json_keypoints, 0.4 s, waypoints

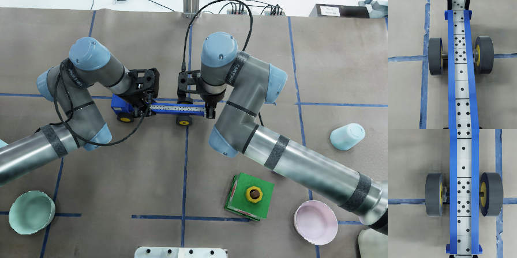R 544 -74 54, 0 0 -100, 100 -2 0, 22. L 549 115 42, 0 -34 -94, -100 1 -1, 33. Camera 195 -22 807, 35 0 -94, 2 -100 1
{"right": {"points": [544.0, -74.4, 173.5, 522.9, -73.9, 53.6, 564.4, -74.9, 53.5]}, "left": {"points": [548.2, 156.4, 155.0, 522.0, 115.4, 42.1, 575.3, 114.7, 42.6]}}

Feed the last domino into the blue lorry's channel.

{"right": {"points": [544.0, -70.2, 173.5, 533.7, -69.8, 53.5, 554.0, -70.3, 53.4]}, "left": {"points": [548.3, 156.5, 155.0, 538.7, 115.4, 42.2, 558.8, 115.1, 42.4]}}
